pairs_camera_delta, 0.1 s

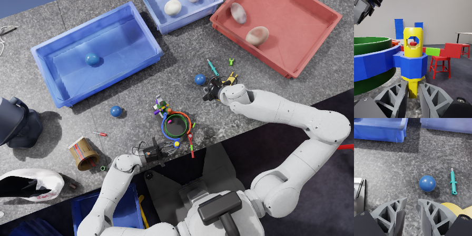R 150 -145 1109, -35 -31 88, 83 -54 14, 18. L -7 138 1139, 93 -30 22, 34 92 -21, 11. Camera 1257, 0 -24 -97

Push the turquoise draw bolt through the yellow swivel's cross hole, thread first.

R: position x=+22 y=-20 z=+23 rotation rx=+0.0 ry=+0.8 rz=+1.3 grip=-1 | L: position x=+0 y=+0 z=+0 rotation rx=+0.0 ry=+0.0 rz=+0.0 grip=-11
